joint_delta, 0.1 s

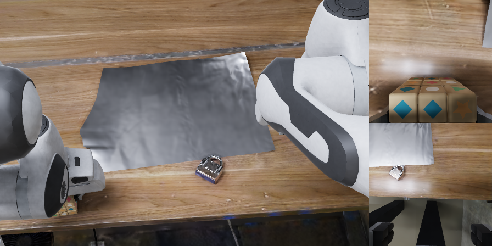R joints 0 -38 0 -160 0 120 44, 324 -252 293, -2 0 -100, 1 -100 0, 78. L joints -1 14 -1 -162 1 177 37, 351 234 35, 0 -1 -100, 9 -100 1, 56. Camera -182 14 1080, 56 -5 -83, -9 -100 0

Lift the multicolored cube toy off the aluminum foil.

R517527478509546517473500 L519451480492486456510459
